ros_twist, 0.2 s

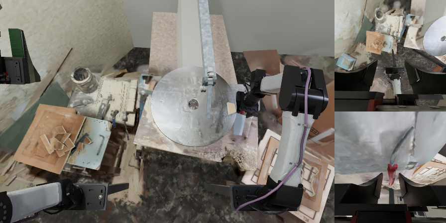R 363 -363 191, 0 -1 -100, -18 -98 1, 50. L 275 352 733, 49 0 -87, -2 -100 -1, 87. Camera 61 16 1135, 31 -1 -95, 1 -100 1

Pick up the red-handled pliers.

right_twist: {linear: {x: -0.004, y: -0.002, z: -0.001}, angular: {x: 0.00, y: 0.00, z: 0.00}}
right_gripper: {position: 0.050}
left_twist: {linear: {x: 0.000, y: 0.000, z: 0.000}, angular: {x: 0.00, y: 0.00, z: 0.00}}
left_gripper: {position: 0.087}
